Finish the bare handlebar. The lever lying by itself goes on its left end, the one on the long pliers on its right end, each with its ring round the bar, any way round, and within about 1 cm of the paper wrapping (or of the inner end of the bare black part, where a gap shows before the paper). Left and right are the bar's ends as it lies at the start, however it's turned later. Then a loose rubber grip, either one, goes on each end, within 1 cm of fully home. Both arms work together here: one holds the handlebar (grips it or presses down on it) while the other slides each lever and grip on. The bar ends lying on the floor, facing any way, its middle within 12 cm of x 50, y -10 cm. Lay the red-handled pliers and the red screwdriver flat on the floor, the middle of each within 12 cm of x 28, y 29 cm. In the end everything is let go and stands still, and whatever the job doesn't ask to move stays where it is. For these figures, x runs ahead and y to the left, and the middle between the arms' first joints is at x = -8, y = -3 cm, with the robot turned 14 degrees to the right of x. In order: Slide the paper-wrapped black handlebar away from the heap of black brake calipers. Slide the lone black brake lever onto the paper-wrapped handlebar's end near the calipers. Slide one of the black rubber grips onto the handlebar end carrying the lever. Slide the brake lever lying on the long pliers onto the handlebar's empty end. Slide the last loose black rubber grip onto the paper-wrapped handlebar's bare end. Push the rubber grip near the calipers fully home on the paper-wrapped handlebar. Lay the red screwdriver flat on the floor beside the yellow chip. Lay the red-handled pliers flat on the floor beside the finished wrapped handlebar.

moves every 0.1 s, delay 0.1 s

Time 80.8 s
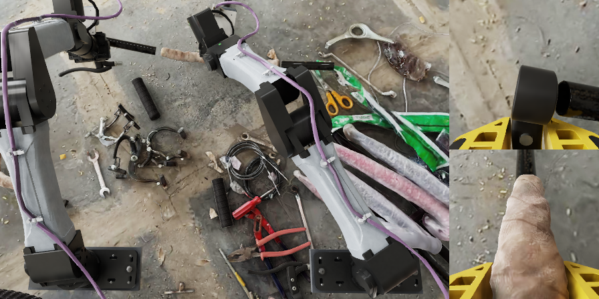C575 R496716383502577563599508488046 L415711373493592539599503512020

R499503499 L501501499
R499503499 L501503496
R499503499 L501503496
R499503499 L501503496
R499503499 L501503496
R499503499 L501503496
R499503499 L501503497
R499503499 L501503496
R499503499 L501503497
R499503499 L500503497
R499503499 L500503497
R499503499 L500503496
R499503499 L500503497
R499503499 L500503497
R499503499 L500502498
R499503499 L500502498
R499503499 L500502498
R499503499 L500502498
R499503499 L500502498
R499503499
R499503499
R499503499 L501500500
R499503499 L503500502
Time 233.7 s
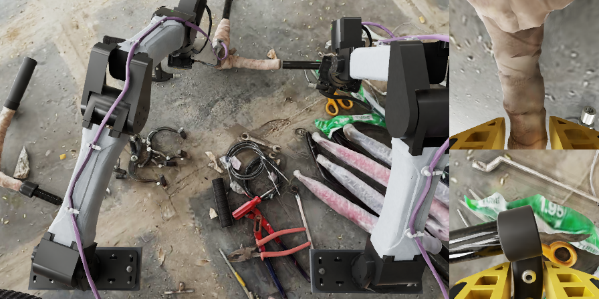C575 R572710354519592533594492467020 L470720375491596528490527404029

R493501501500498503490 L499502499
R503501501500501502490 L500502499
R512501501500503502490 L500502499
R515501500500503502490 L500502499
R517501500501504502490 L499502499
R515501500501504502490 L499502499
R514501500501503501490 L499502499
R512500500 L499502499
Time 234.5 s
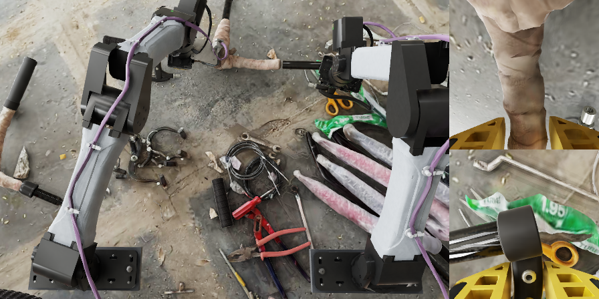C575 R572710354518593533594494467020 L470720375491596528490527404029

R510500500 L499502499
R510500500 L500502499
R510500500 L500502499
R510500500 L500502499
R510500500 L499502499
R510501500 L499502499
R509500500 L499502499
R509500500 L500502499
R508500500 L500502499
R506500500 L500502499
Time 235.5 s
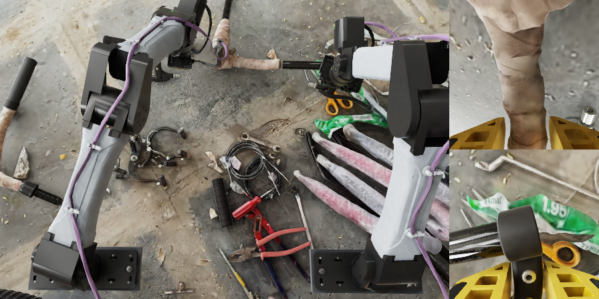C575 R572710354516593533594495467020 L470720375491596528490527404029

R506500499 L499502499
R506500499 L499502499
R505500499 L499502499
R505501499 L500502499
R505501499 L500502499
R505500499 L500502499
R503501498 L499502499
R501501497 L499502499
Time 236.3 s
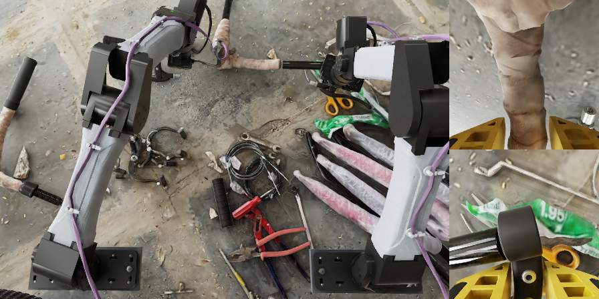C575 R573710355516592535594496466020 L470720375491596528490527404029

R500501497 L499502499
R500501497 L500502499
R500501498 L500502499
R499501498 L499502499
R499501498 L499502499
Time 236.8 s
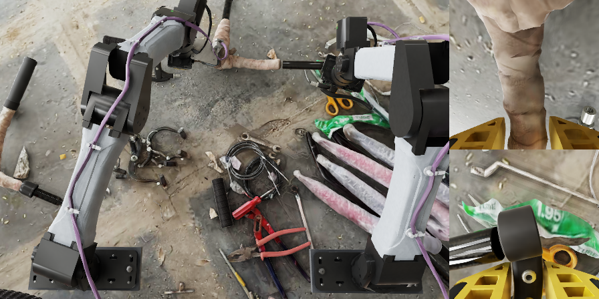C575 R573710355517592534594495465020 L470720375491596528490527404029

R499501498 L499502499
R500501498 L500502499
R500501498 L499502499
R500499499 L499502499
R499498501 L499502499
R499498501 L500502499
R500497502 L500502499
R500498502 L500502499
